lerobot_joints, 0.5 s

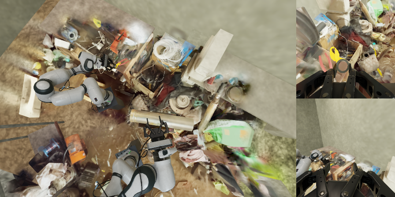R joints 24 -43 -4 -133 70 123 -82, 367 -54 674, 22 94 -25, 97 -22 0, 70. L joints 3 -55 92 -167 28 146 89, 227 618 136, 62 -28 -73, -47 -88 -7, 37. Camera 346 -29 1394, 6 13 -99, 91 -41 0
{"right_j1.pos": 23.9, "right_j2.pos": -42.6, "right_j3.pos": -3.9, "right_j4.pos": -133.1, "right_j5.pos": 70.3, "right_j6.pos": 122.8, "right_j7.pos": -81.5, "right_grip.pos": 79, "left_j1.pos": 2.8, "left_j2.pos": -54.9, "left_j3.pos": 92.0, "left_j4.pos": -166.8, "left_j5.pos": 27.9, "left_j6.pos": 145.5, "left_j7.pos": 89.3, "left_grip.pos": 41}

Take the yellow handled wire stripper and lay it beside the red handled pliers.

{"right_j1.pos": 23.9, "right_j2.pos": -42.6, "right_j3.pos": -3.9, "right_j4.pos": -133.1, "right_j5.pos": 70.3, "right_j6.pos": 122.8, "right_j7.pos": -81.5, "right_grip.pos": 79, "left_j1.pos": -18.8, "left_j2.pos": -48.1, "left_j3.pos": 110.3, "left_j4.pos": -165.0, "left_j5.pos": 31.5, "left_j6.pos": 164.4, "left_j7.pos": 89.7, "left_grip.pos": 0}
